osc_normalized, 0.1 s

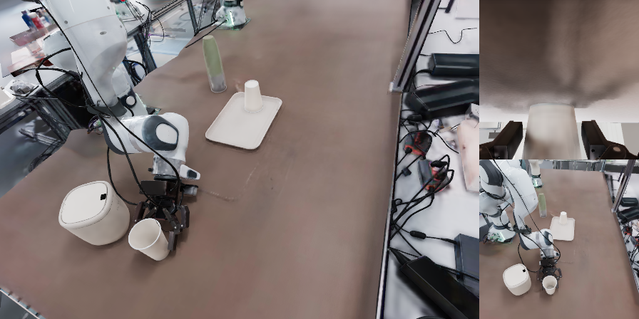R 460 -417 25, 23 -85 -48, 97 26 1, 63. Camera 841 -537 651, -36 56 -75, 90 41 -12

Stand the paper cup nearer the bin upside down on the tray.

[0.000, -0.001, -0.003, 0.000, 0.000, 0.000, -1.00]
